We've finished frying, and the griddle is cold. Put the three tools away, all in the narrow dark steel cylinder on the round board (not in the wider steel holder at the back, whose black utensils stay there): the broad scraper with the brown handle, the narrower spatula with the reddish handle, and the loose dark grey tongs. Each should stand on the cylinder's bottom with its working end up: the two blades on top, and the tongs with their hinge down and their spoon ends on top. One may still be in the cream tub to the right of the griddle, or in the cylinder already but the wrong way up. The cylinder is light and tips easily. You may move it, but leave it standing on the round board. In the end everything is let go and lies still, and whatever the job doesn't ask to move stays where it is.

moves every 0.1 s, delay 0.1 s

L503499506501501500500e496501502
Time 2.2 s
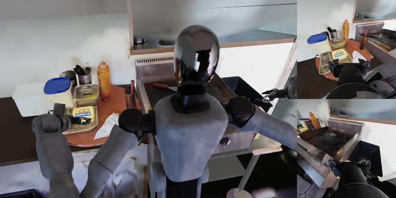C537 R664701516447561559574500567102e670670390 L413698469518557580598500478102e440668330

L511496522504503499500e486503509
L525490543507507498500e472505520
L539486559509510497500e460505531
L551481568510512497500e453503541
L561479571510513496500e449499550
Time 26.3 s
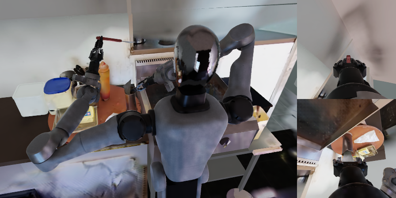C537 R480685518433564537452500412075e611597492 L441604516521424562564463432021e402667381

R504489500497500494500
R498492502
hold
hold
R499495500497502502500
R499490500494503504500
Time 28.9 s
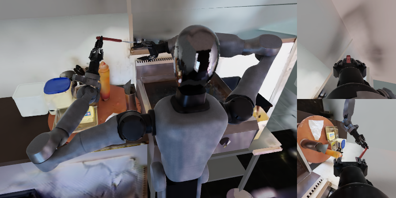C537 R481629523406527521471405493071e639610487 L441604516521424562564463432021e402667381

R498476509485506510500
R498478511485506509500
R496482514485507508500
R494485515484507508500
R492492515484506507500
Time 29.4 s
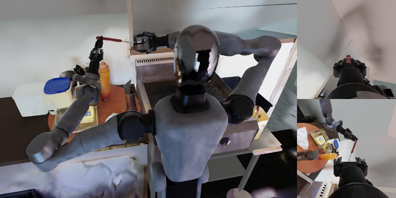C537 R479619529405518526488404524071e638612489 L441604516521424562564463432021e402667381

R493496516487505506500
R494498512491503504500
R495501510493503503500
R496502509494503502500
R496503506494502501500
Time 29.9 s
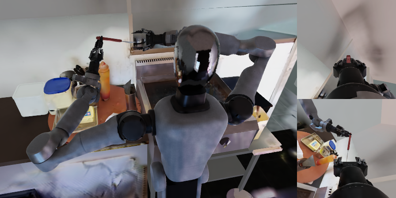C537 R477618535406516529497409541071e635615492 L441604516521424562564463432021e402667381

R497501506495502501500
R497502505496501502500
R498502505496501502500
R498503505496502501500e497499501
R498500504497501501500
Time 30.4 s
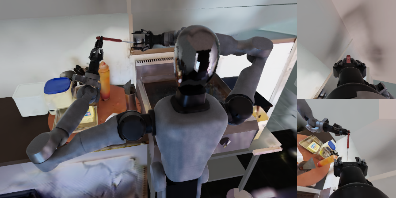C537 R476619538406516531500412548071e633616494 L441604516521424562564463432021e402667381

R498501502
hold
hold
hold
hold
R498502500499501500486
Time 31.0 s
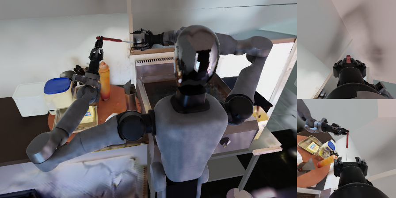C537 R475619539406516531501413549071e633615494 L441604516521424562564463432021e402667381

R496503500499501501486
R495504498499500501464
R495505498498500501471
R495504499498501501481
R495504499498501501495
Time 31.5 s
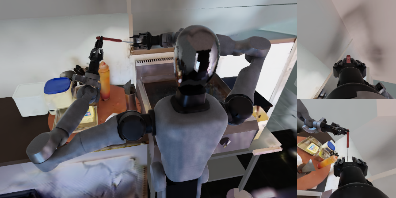C537 R473621539406516531503414551033e632616495 L441604516521424562564463432021e402667381

R496502498
R499501498500500500469
R500499499500500500469
R500499499500500500480
hold
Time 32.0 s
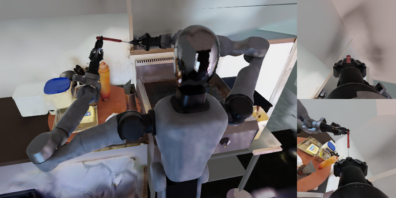C537 R472622539406516532503415552002e631616496 L441604516521424562563463432021e402668381

hold
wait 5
L500500499500499500540
L500500499500499500540
L501500500500500500540
L501500500500500500540
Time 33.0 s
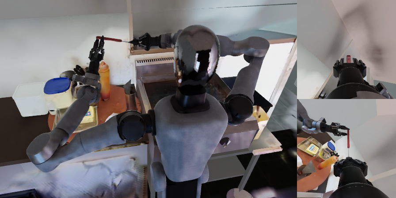C537 R472622539406516532503415552002e631616495 L441604516521424562564463433060e402668381

L501500500500500500540
L501500500500500500530
L501500500500500500515
hold
hold
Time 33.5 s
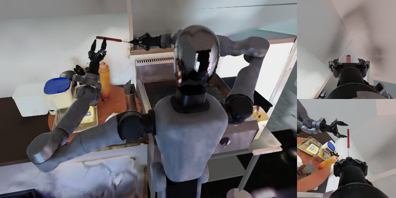C537 R472622539406516532503415552002e631616495 L441604516521424562564463433101e402668381

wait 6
R500493504504500501499
R501487508508501501499
R502478513513503500499
R501473514517503500499
R501472513519501499499
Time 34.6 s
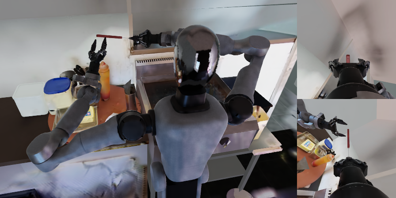C537 R473614543407509537505407536002e630614494 L441604516520424562564463433101e402668381

R503476512519500498499
R505479512518500497499
R505482510517499496499
R506486507517497495499
R506489506517497494499
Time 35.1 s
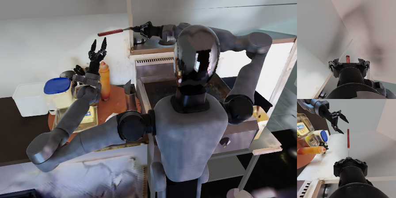C537 R475604547406503535498400503002e630609492 L441604516520424562564463433101e402668381

R506494504516497493499
R504496501516496492499
R503500498516496492499
R501502496516496492499
R499505493516495492499
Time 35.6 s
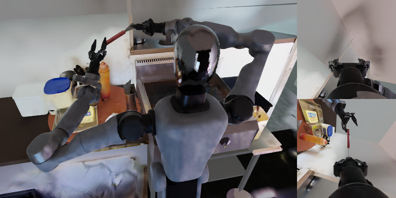C537 R477603547405506530486404475002e631605489 L441604516520424562564463433101e402668381

R498505492516495492499
R496508490516495492499
R495508488516495492499
R496510486515495492499
R496511485515494492499
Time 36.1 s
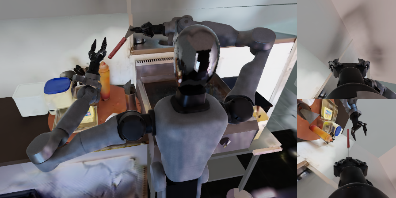C537 R475607542404513524476419446002e630602487 L441604516520424562564463433101e402668381

R496511485516494492499
R496511485515494491499e495487493
R496511483515494491499e495486492
R496511484515494491499
R497513483515493490499
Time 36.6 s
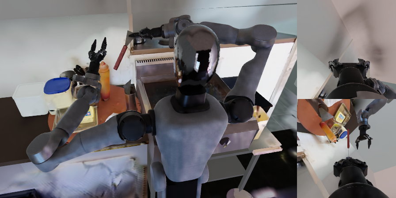C537 R474614534404523518472445422002e629596484 L441604516520424562564463433101e402668381

R497512484515494490499
R498511484514494490499
R498511482514493490499
R497511483515494490499
R497512483515494490499
